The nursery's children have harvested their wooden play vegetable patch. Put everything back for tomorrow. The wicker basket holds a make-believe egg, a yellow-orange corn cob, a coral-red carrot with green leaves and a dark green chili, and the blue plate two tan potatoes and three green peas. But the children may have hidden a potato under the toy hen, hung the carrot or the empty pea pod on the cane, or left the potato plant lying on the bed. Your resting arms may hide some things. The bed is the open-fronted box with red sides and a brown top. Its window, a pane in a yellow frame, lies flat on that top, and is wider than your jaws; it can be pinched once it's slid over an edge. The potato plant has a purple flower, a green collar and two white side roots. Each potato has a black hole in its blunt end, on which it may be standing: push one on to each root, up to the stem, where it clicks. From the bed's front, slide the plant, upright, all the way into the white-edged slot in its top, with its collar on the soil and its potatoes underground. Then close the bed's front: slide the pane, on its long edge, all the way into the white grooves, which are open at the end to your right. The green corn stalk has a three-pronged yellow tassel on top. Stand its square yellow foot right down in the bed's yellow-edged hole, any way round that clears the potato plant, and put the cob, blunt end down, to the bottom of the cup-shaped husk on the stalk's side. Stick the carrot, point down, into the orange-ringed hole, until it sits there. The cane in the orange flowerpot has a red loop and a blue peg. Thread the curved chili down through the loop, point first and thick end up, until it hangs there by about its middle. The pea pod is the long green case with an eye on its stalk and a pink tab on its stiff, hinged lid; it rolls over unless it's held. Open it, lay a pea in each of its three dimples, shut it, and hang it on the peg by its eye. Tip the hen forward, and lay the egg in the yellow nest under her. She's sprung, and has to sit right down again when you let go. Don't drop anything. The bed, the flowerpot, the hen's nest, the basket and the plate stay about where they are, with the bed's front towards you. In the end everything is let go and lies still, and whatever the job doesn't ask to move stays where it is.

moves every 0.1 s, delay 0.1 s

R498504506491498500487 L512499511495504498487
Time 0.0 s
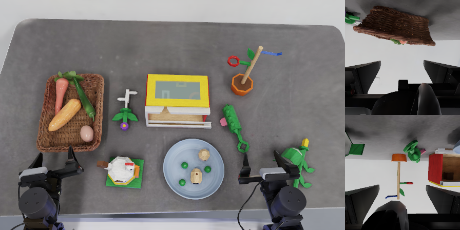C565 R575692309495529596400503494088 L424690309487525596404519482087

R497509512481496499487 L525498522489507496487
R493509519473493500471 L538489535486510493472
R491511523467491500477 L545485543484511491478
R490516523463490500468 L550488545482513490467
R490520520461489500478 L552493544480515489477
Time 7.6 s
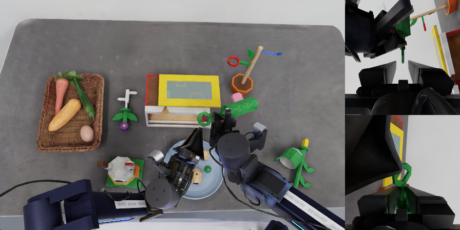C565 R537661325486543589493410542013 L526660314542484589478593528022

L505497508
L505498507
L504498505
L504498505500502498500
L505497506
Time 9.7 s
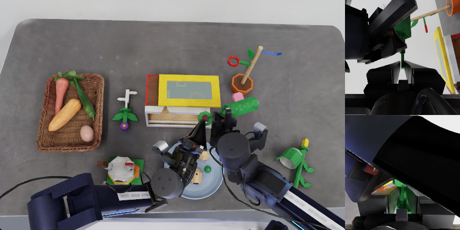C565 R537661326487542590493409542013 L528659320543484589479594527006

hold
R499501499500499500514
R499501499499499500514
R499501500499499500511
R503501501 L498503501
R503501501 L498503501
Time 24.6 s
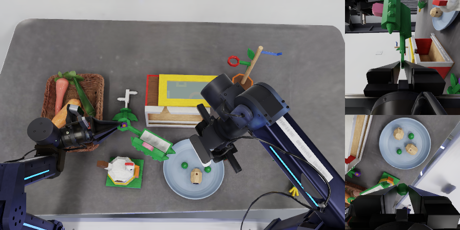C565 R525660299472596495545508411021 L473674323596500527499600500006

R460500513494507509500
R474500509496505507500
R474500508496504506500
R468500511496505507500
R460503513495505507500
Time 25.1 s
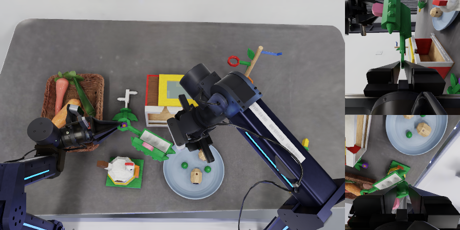C565 R511661304463592491536505407021 L473674323596500527499600500006

R473501509497504506500
R474502508497504506500
R471502509497504506500
R468504510497503506500
R474503508497503505500
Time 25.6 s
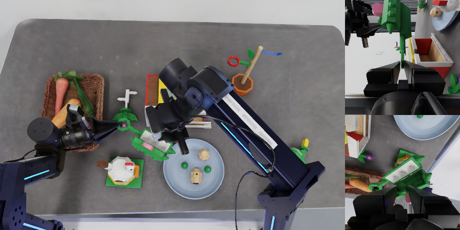C565 R497663309456589489530503405021 L473674323596500527499600500006

R482505505498502504500
R487508503499502503500
R490509503
R491507503
R493503502
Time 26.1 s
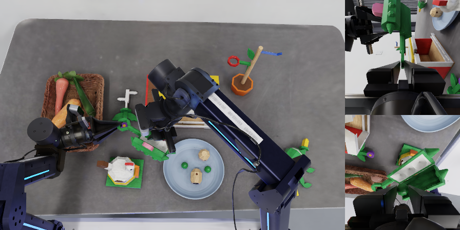C565 R491667311453588488527501404021 L473674323596500527499600500006

R495504501
R496506501
R497506501
R497504501
R497500501
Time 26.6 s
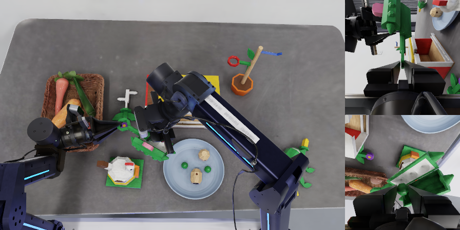C565 R491671311454588488527501404021 L473674323596500527499600500006

R496498501
R497497501
R497497500
R497497500
R497497500
R497498500
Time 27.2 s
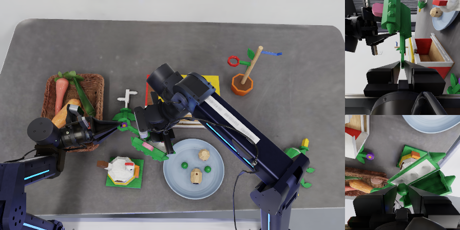C565 R490671312453587488527501404021 L473674323596500527499600500006

hold
hold
hold
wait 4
R500501500499500500514
R500501500499500500507
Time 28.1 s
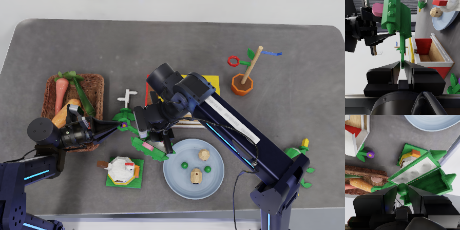C565 R490671312452587488527502404023 L473674323596500527499600500006

R505494501
R510487502
R523487496500502500500
R533492489499503500500
R544502481500507500500
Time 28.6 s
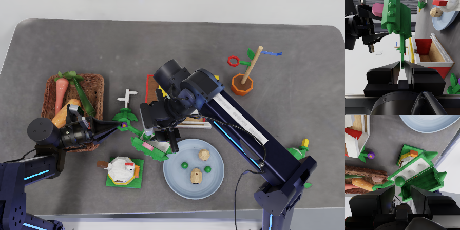C565 R495667311452587488524500403029 L473674323596500527499600500006

R549512477501509500500
R551520478501511500500
R551524482502513500500
R549531486502514500504
R548535489502514500500
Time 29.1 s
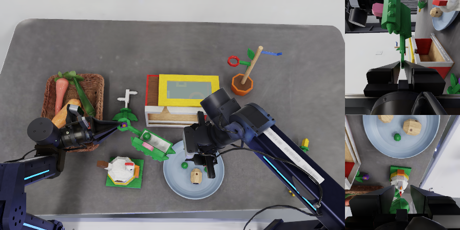C565 R519675299450587495508499400029 L473674323596500527499600500006

R544542495502514499500
R540545498502514499500
R532548505502514500500
R527549510503514500500
R518538511503510500500
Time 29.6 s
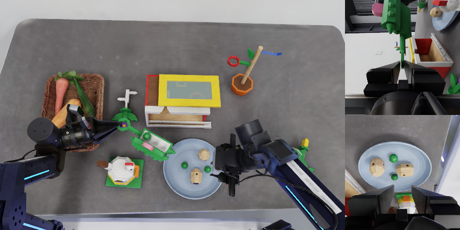C565 R539697295451587506485499401032 L473674323596500527499600500006

R511526511503507500500
R505512509503504500500
R503504505
R502500503
R502500501
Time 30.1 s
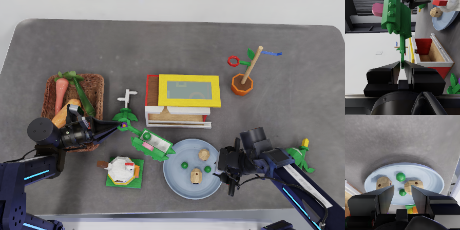C565 R542706298451586512477500403032 L473674323596500527499600500006

R502500501
R502500500
R502500500
hold
hold
hold
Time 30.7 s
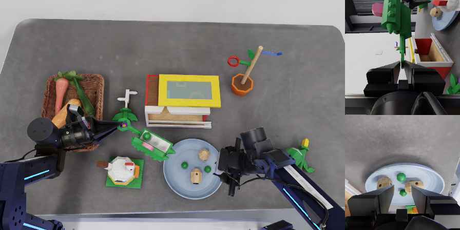C565 R542706298451586513477501403032 L473674323596500527499600500006

hold
R496508501
R492515502
R491514503
R492510505
R493509504
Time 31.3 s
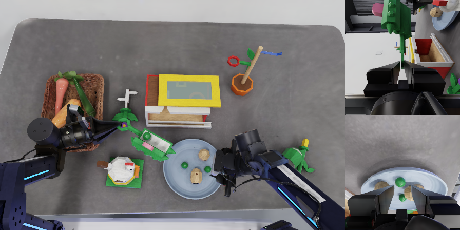C565 R540711299452587512477501403032 L473674323596500527499600500006

R494508503
R494507503
R495505502
R495505502
R496506502
